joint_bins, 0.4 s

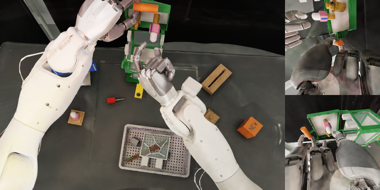R joints 36 -18 51 86 127 -16 -16, 591 -10 280, 100 -1 7, 4 -70 -72, 37, tips -51 -70 199, -47 -117 199, -25 -77 96, -5 -80 91, 13 -87 82. L joints 68 -25 37 62 -120 -25 18, 659 31 377, 60 -70 -39, 49 -6 87, 17, tips -42 82 193, -43 109 194, -25 77 98, -4 79 93, 14 85 83. Camera 237 13 950, 30 0 -95, 1 -100 0

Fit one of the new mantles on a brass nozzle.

130 128 126 128 120 130 128 103 128 128 128 128 128 128 128 128 128 128 128 128 128 128 128 128 128 128 128 128 128 128 0 128 128 128 128 128 128 128 128 128 128 128 128 128 128 128
